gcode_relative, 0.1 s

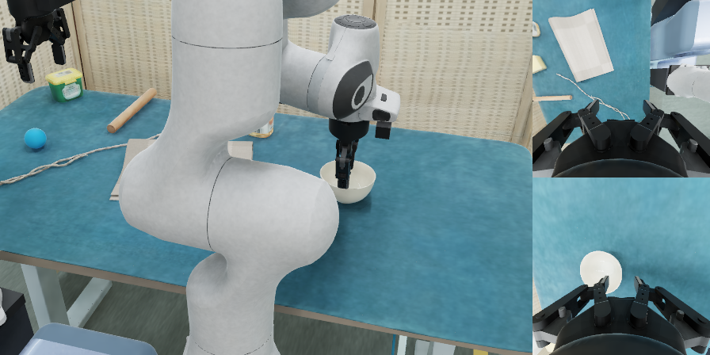R 489 -296 107, 17 1 -99, -98 -8 -17, 50. L 331 251 310, 0 1 -100, -100 1 0, 85. Camera -507 -474 739, 79 28 -54, 33 -94 0

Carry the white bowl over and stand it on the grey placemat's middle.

T1 G91 G1 X1.2 Y-0.6 Z-5.1 A0.0 B0.0 C0.0 S50.4
